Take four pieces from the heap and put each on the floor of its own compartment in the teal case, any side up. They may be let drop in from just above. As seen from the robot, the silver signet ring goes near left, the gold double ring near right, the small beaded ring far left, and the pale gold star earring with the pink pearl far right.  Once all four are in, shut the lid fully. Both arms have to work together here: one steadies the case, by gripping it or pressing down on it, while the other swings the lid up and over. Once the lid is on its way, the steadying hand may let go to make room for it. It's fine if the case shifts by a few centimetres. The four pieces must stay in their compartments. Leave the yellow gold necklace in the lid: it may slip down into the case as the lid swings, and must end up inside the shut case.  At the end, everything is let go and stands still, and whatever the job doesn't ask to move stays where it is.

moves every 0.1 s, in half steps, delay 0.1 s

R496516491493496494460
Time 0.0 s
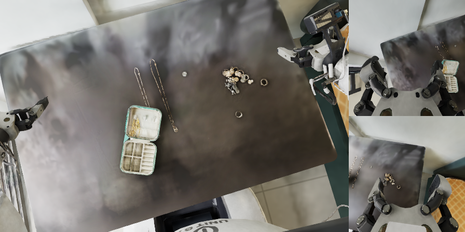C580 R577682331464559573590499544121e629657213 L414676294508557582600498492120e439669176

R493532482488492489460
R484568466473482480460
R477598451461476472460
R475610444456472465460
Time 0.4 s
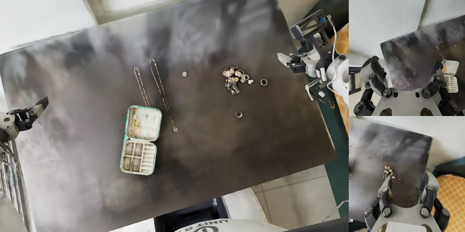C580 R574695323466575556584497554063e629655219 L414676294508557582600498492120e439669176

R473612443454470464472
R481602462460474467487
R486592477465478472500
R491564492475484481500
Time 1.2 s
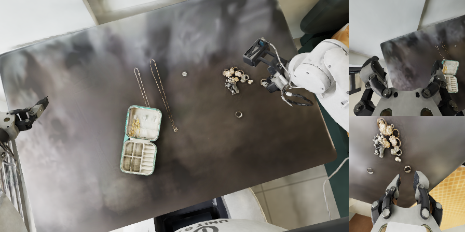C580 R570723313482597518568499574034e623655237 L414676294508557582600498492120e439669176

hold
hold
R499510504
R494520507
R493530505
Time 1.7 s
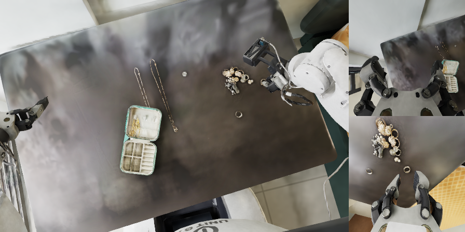C580 R570724314483597518568498574034e623655238 L414676294508557582600498492120e439669176

R493534503
R498528502e500494510
R500522500e504490511
R504512501
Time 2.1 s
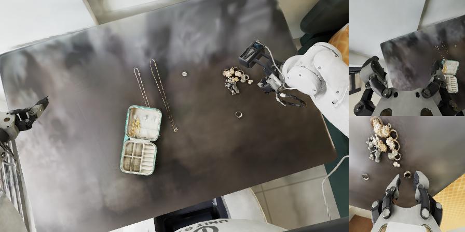C580 R568729315482597518568499574034e621656239 L414676294508557582600498492120e439669176

R502510498
R502506500
hold
hold
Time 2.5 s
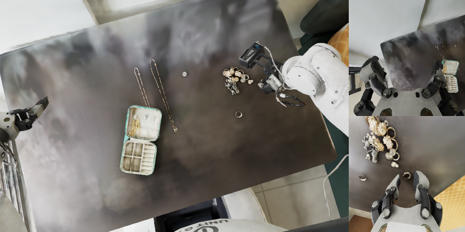C580 R569731315483597518568499574034e622656239 L414676294508557582600498492120e439669176

hold
hold
R498500500500500500475
R500500500500500500475
R500500500500500500485
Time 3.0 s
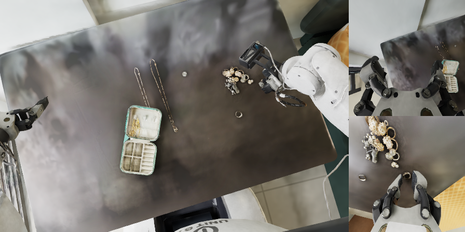C580 R569731315483597518568499574021e622656239 L414676294508557582600498492120e439669176

R500500500500500500492
R500500500500500500492
R500500500500500500492
R500482500
R500462500
R489420496
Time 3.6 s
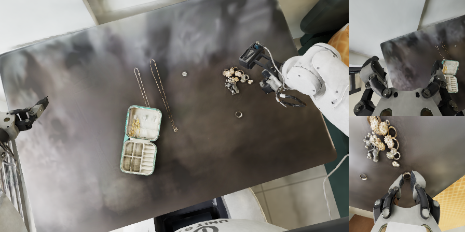C580 R569729314483597517568499574018e622655239 L414676294508557582600498492120e439669176

R479390492
R435420467502498500490e509480518
R399464443e490498520
R378494418
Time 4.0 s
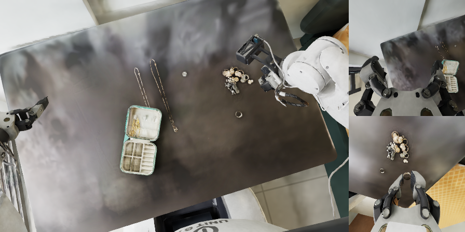C580 R558714307484597518569498573018e622653241 L414676294508557582600498492120e439669176

R375496422
R375496420498496500490
R375496420e441518537
R373494419e441506549
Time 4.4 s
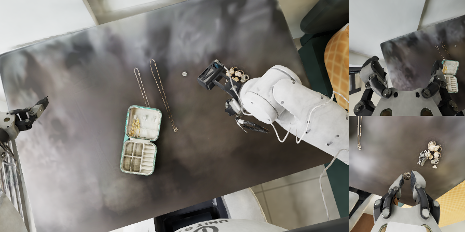C580 R537714294485597517569498573018e614658244 L414676294508557582600498492120e439669176

R379494424
R377496422
R379496424498496500490e410480572
R382496425e396474569
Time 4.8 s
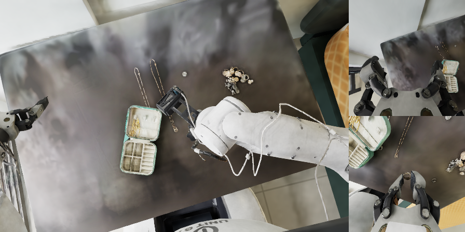C580 R512713278484597516569500573018e599659255 L414676294508557582600498492120e439669176

R383496432
R382498427500494498490
R381498423e370482519
R397506434
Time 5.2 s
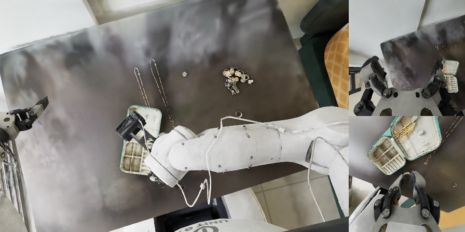C580 R488713262484598515568500574018e578656263 L414676294508557582600498492120e439669176

R411518445
R449530467
R481534482
R499524496
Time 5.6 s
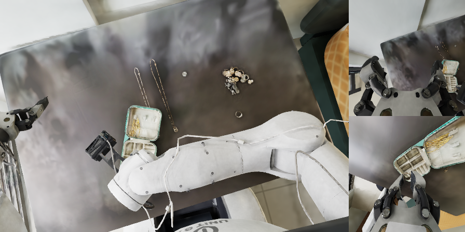C580 R474716254484598515567499575018e561656261 L414676294508557582600498492120e439669176

R501510496e495496503
Re496492507
hold
hold
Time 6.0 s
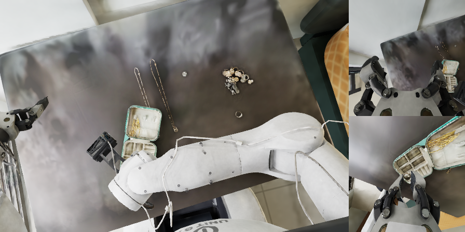C580 R473718253484598515567499575018e561656260 L414676294508557582600498492120e439669176

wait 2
R498506500
R496512501
R494518499500502500490
R494518499
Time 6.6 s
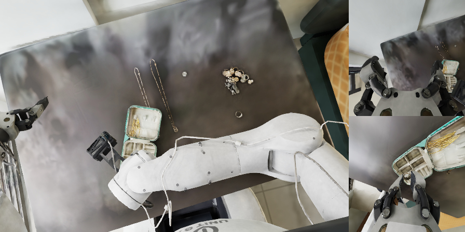C580 R473720254485598515567499574018e561656260 L414676294508557582600498492120e439669176

R496514497
R498510498
R498504498
hold
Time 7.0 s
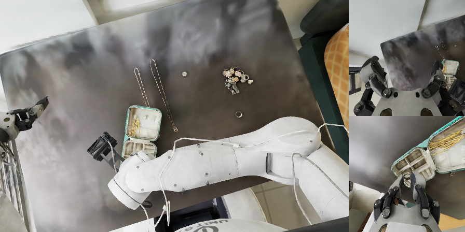C580 R473723254485598515567499574018e560658258 L414676294508557582600498492120e439669176

hold
hold
R498500500500500500516
R498500500500500500516
R502482502500500500512
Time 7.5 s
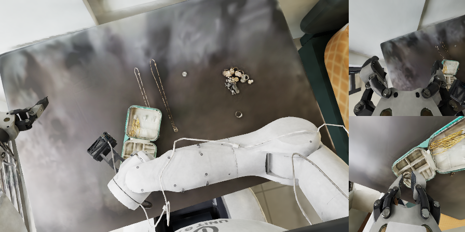C580 R472723253485598515567499574025e560657259 L414676294508557582600498492120e439669176

R505466503
R538454522
R574452537
R603474554
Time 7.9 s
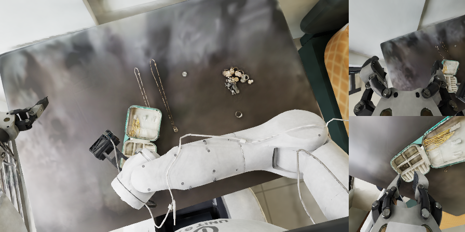C580 R480715257485598515567499574032e568654263 L414676294508557582600498492120e439669176

R613492555e619478526
R619504557502502500500e628478514
R619502559
R620502555
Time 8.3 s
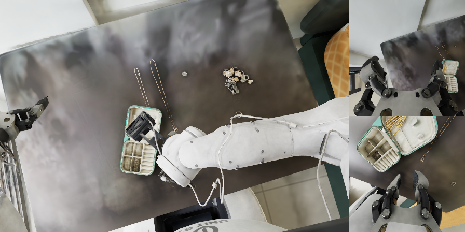C580 R500715266484597516567499574032e588651266 L414676294508557582600498492120e439669176

R620502553500502502500
R620504553
R622504553
R622504555502504500500
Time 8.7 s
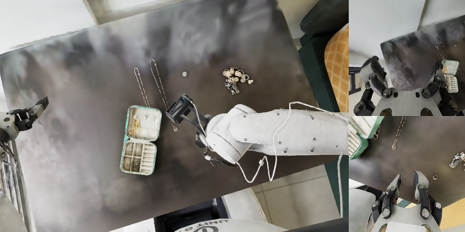C580 R523716277483597516567500574032e612645261 L414676294508557582600498492120e439669176

R622504555
R605518546
R588530540
R553536521
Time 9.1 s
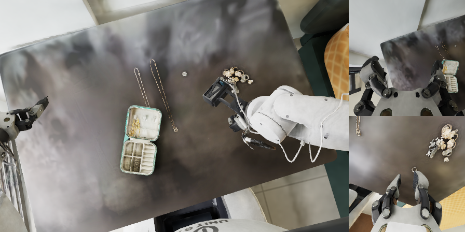C580 R545718287482597517567499574032e628637253 L414676294508557582600498492120e439669176

R525534509
R504520499
R502510498
R502502500
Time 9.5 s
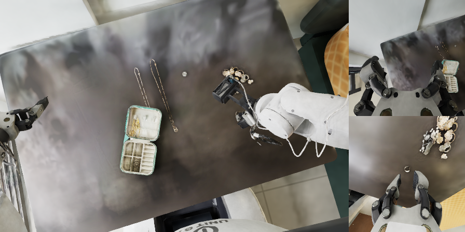C580 R549723289483597517568499573032e630637251 L414676294508557582600498492120e439669176

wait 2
R498512502
R495522503
R496530501
R496534501
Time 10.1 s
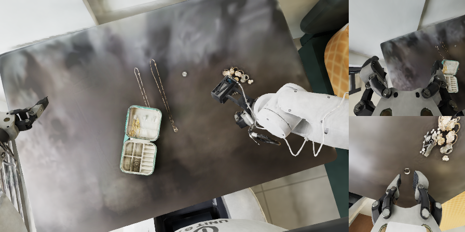C580 R549726290483597517568499573032e629638251 L414676294508557582600498492120e439669176

R498528500
R498522498
R500514500
R500510498
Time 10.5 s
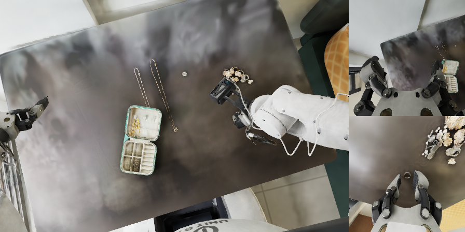C580 R548731290483597517568499573032e627640251 L414676294508557582600498492120e439669176

R500504500
hold
hold
hold
R500502500502500500477
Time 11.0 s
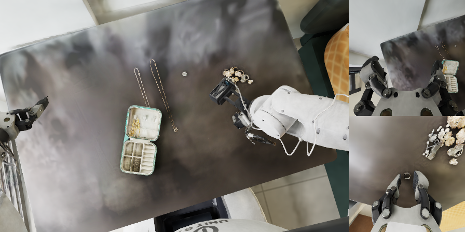C580 R548731290483597517568499573032e627640251 L414676294508557582600498492120e439669176

R500502500502500500477
R500500498500500500486
R500500498500500500494
R500500498500500500494
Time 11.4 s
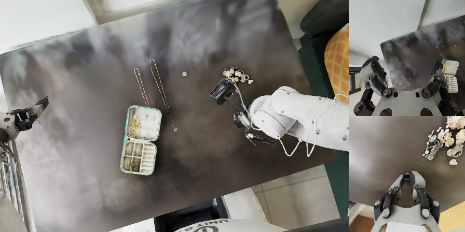C580 R548732290483597518568499573016e627640251 L414676294508557582600498492120e439669176

R500500498500500500494
R500482500
R500464500
R491422502
R482390500
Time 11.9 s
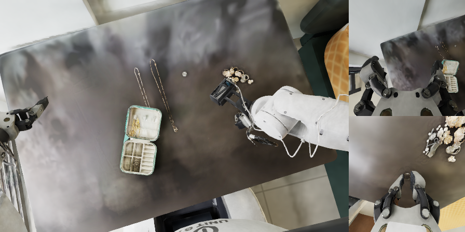C580 R549727289484597517568499573016e627639252 L414676294508557582600498492120e439669176

R434416485
R393456466502498500490
R368484447
R368492447
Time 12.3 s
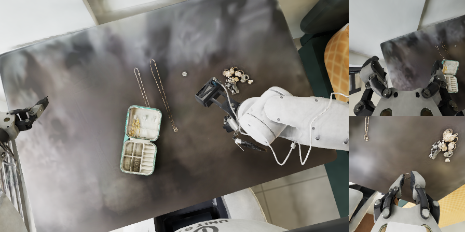C580 R535714284485597517569498573016e621640257 L414676294508557582600498492120e439669176

R372498448
R372498448
R371496450498498500490
R373496450
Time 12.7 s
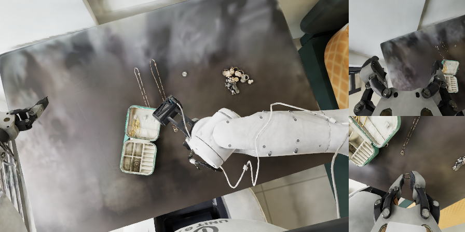C580 R510714273484597516568499573016e599648265 L414676294508557582600498492120e439669176

R373496452
R373498450
R373498450
R375500450500498498490
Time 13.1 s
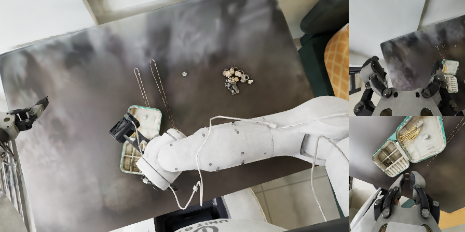C580 R484713262484598516568499573016e573651266 L414676294508557582600498492120e439669176

R402522460
R428544471
R464550485e465512472
R486538491e485508485
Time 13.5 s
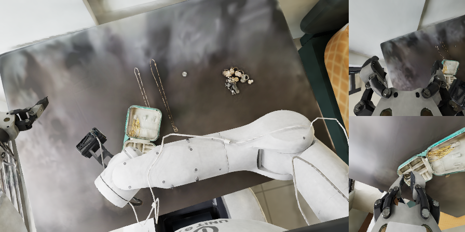C580 R467718255485598516567499574016e555653261 L414676294508557582600498492120e439669176

R498522502
R500512500
R498506500
hold
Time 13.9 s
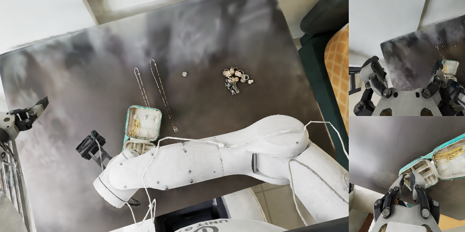C580 R466723255485598516567498574016e553654259 L414676294508557582600498492120e439669176

hold
hold
hold
R500498500500500500514
R500498500500500500512
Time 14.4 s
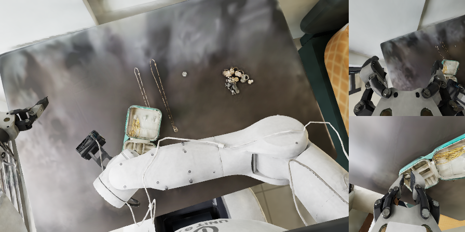C580 R466723255485598516567498574017e553654259 L414676294508557582600498492120e439669176

R502480502500500500509
R503460505
R522438541
R544428574
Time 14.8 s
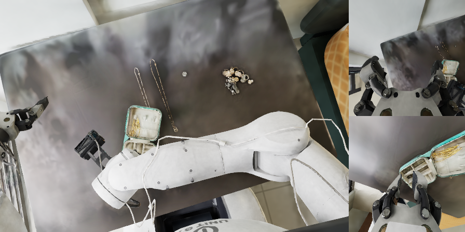C580 R468716256486598515567499574027e556651262 L414676294508557582600498492120e439669176

R565454613
R577484624502502502500
R586502630
R582502629502504502500e586472528
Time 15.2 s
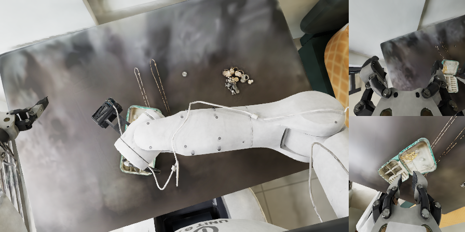C580 R482712279485598515567499575027e570646270 L414676294508557582600498492120e439669176

R582502629e579468524
R587502634504502501500
R588502632
R586502632504506503500
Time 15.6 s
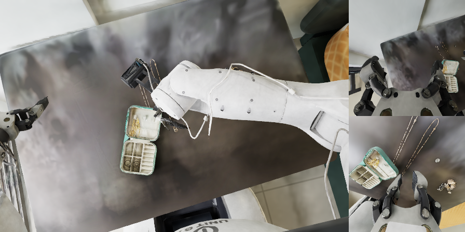C580 R496713300484597516566499575027e582643273 L414676294508557582600498492120e439669176

R570526608504506503500
R555552582
R531554539
R514544513
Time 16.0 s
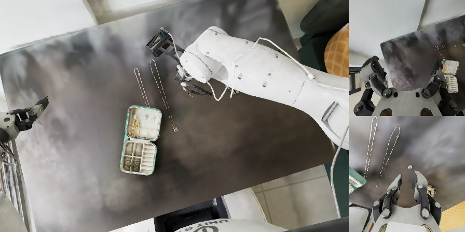C580 R509719320483597518567499574027e588642273 L414676294508557582600498492120e439669176

R500522500
R502510500
hold
hold
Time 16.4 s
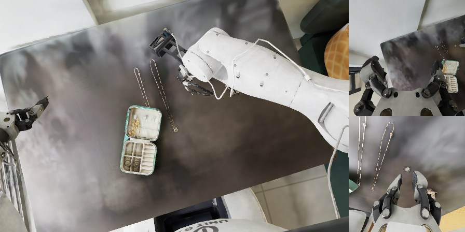C580 R509723321483597517568499573027e587643272 L414676294508557582600498492120e439669176

hold
R497510504
R495520505
R498528502
R498532502
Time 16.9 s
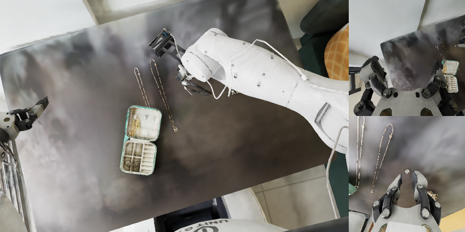C580 R509726322482597518568499573027e585644272 L414676294508557582600498492120e439669176

R500528500
R500522498
R500514500
R500510500
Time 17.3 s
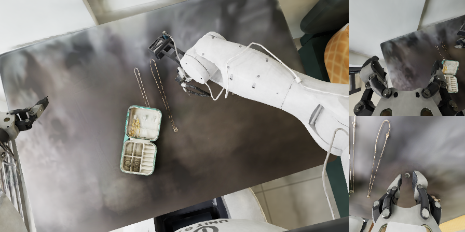C580 R508731322483597518568499573027e583645271 L414676294508557582600498492120e439669176

R500504500
hold
hold
hold
R500502498500500500479
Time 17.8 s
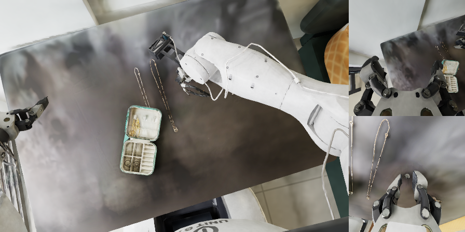C580 R508731322483597517568499573027e583646271 L414676294508557582600498492120e439669176

R500502498500500500479
R500500500500500500489
hold
R500500500500500500495
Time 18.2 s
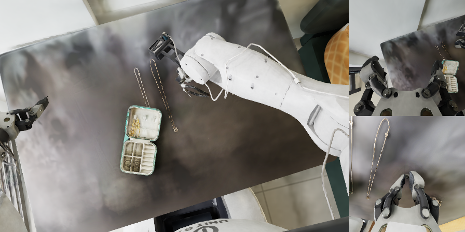C580 R508731322483597517568499573011e583646271 L414676294508557582600498492120e439669176

R500500500500500500495
R500482500
R500464500
R498420502
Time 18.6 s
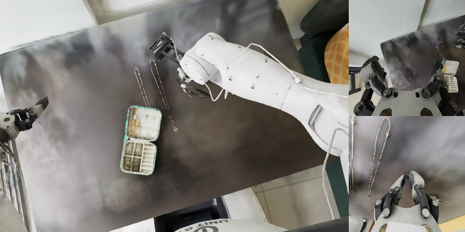C580 R509730321483597517568499573011e584645272 L414676294508557582600498492120e439669176

R496388499
R464400466
R439432429500500500490
R421470396
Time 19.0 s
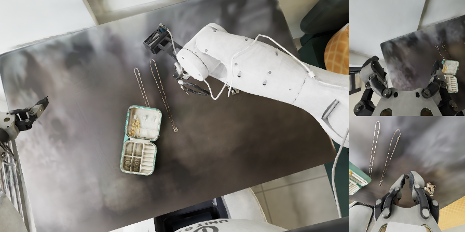C580 R503712314484597517569499572011e585641274 L414676294508557582600498492120e439669176

R417488394
R421498388
R421500386498496500490
R419498386e429500496
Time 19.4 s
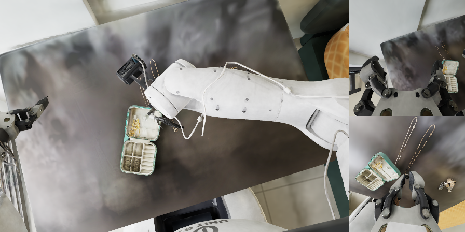C580 R490710296484597517569498572011e577642273 L414676294508557582600498492120e439669176

R419498386496496497490e422496492
R420504392
R421514394
R445544420
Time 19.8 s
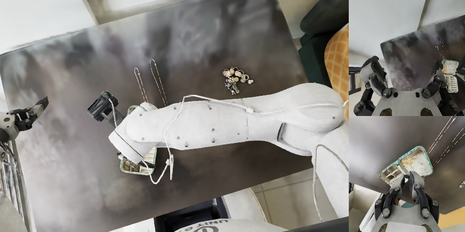C580 R472711271485598516568498573011e561644270 L414676294508557582600498492120e439669176

R464564446
R488560477
R496542487
R500524498
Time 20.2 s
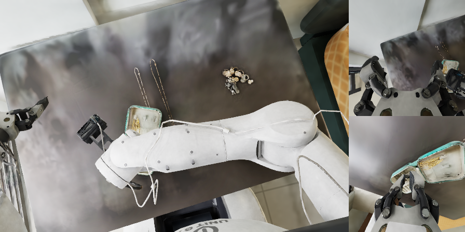C580 R467720264485598516568499574011e555649264 L414676294508557582600498492120e439669176

R500514498
R498506500
hold
hold
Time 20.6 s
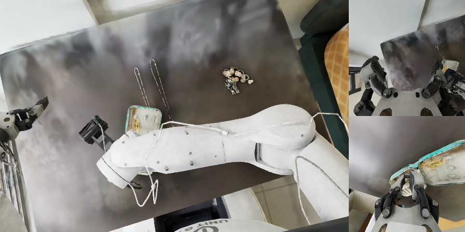C580 R467723264485598515568499574011e554650263 L414676294508557582600498492120e439669176

hold
R500500500500500500520
R500500500500500500520
R502482502500500500516
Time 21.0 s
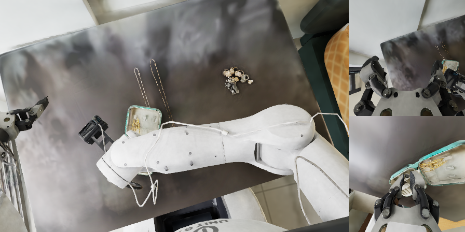C580 R467723264485598515568499574027e555650264 L414676294508557582600498492120e439669176

R505464503
R542450525
R577446544500504502500
R607468564
